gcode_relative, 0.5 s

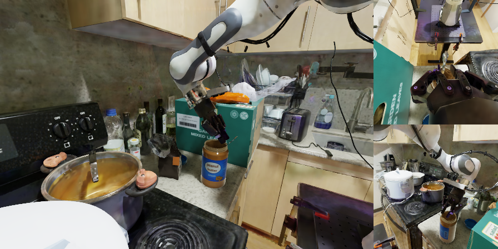R 470 -95 203, -64 1 -77, 0 100 0, 38. Camera 283 485 451, 50 -81 -31, -85 -53 2

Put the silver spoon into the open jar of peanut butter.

G91 G1 X19.2 Y-0.2 Z37.4 A-0.3 B0.2 C-0.1 S52.3
